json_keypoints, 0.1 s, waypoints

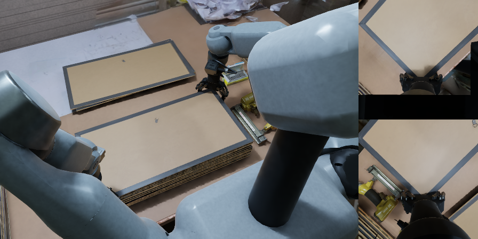R 561 -253 50, -2 2 -100, 72 69 0, 89. L 324 288 50, 2 -1 -100, -73 -69 -1, 89. Camera -95 219 911, 56 -28 -78, -44 -90 0
{"right": {"points": [563.7, -255.2, 169.5, 521.8, -291.3, 49.7, 600.5, -215.3, 49.3]}, "left": {"points": [321.9, 289.7, 169.9, 284.5, 250.8, 49.5, 364.1, 325.9, 50.3]}}

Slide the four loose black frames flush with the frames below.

{"right": {"points": [562.1, -253.0, 168.6, 519.3, -288.5, 49.1, 598.2, -212.8, 48.4]}, "left": {"points": [324.1, 282.4, 169.9, 287.1, 242.3, 49.8, 367.4, 316.6, 50.1]}}
